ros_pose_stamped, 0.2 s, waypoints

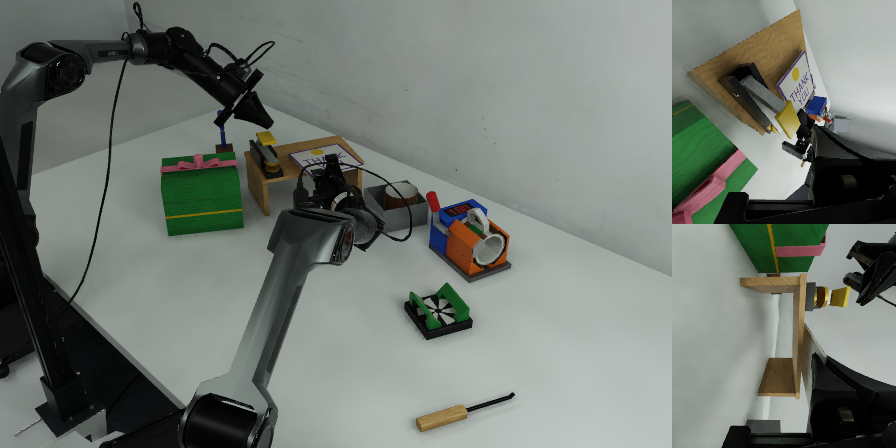R 529 97 102, 40 92 -2, 2 1 100, 4. L 492 203 196, 44 -63 -64, 35 -54 77, 0. Camera -274 -748 738, 60 59 -54, 70 -71 -1
right_pose: {position: {x: 0.5293, y: 0.0970, z: 0.1021}, orientation: {x: 0.149, y: 0.699, z: 0.686, w: 0.138}}
right_gripper: {position: 0.0038}
left_pose: {position: {x: 0.4923, y: 0.2025, z: 0.1959}, orientation: {x: 0.867, y: 0.261, z: 0.130, w: 0.404}}
left_gripper: {position: 0.0000}

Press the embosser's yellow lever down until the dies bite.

right_pose: {position: {x: 0.5182, y: 0.0782, z: 0.1102}, orientation: {x: 0.150, y: 0.691, z: 0.691, w: 0.149}}
right_gripper: {position: 0.0000}
left_pose: {position: {x: 0.4923, y: 0.2026, z: 0.1958}, orientation: {x: 0.867, y: 0.261, z: 0.131, w: 0.404}}
